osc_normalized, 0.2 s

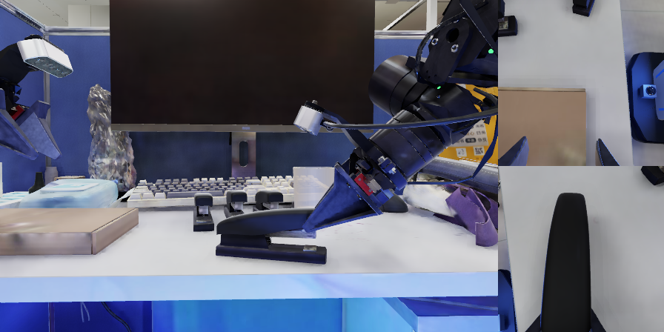R 329 -75 42, 17 72 -67, 97 -23 0, 27. L 355 244 118, 1 -70 -71, -100 -4 2, 46. Camera -32 -5 117, 100 1 -4, 1 -100 0

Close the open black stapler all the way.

[-0.001, -0.001, -0.002, 0.000, 0.000, 0.000, 0.52, 0.000, 0.000, 0.000, 0.000, 0.000, 0.000, -0.04]
